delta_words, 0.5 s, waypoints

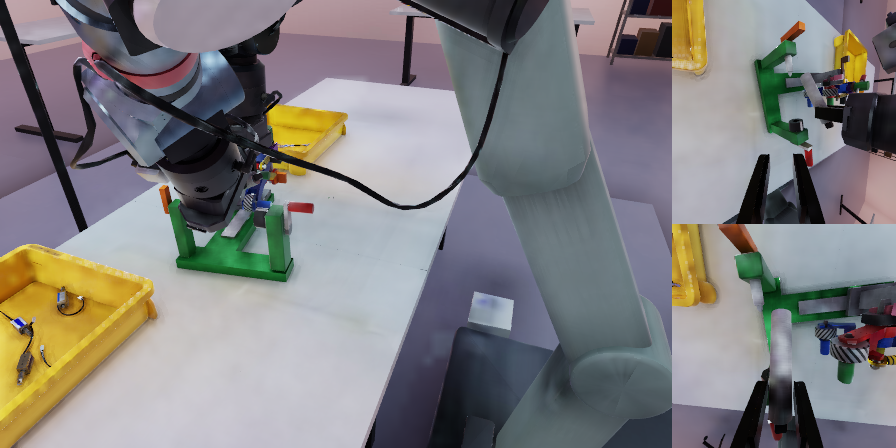R -161 357 699, -4 100 -3, 32 4 95, 24. L -163 330 568, -3 79 61, 30 -58 76, 21. Camera 538, 0 54 84, 100 1 0

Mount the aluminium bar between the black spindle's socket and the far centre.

R right 9 down 18 near 24 tipaway 10 ccw 10 close 24 L right 0 close 1
